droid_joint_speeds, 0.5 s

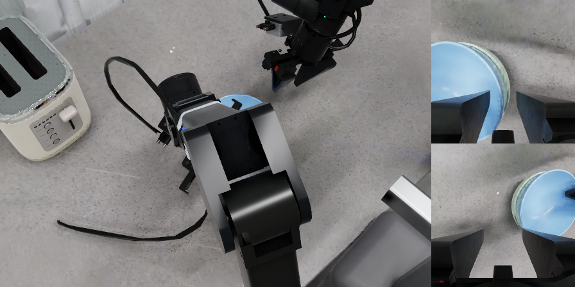R joints 16 104 59 -34 -16 33, 315 -115 114, 8 32 -94, 27 91 33, 50. L joints -25 114 63 -26 15 -35, 317 52 69, 3 -33 -94, -15 93 -33, 31. Camera 41 347 943, 31 -31 -90, -71 -70 0

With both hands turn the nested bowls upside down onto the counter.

[0.00, 0.00, 0.00, 0.00, 0.00, 0.00, 0.46, 0.00, -0.01, 0.01, -0.03, 0.00, 0.01, 0.52]
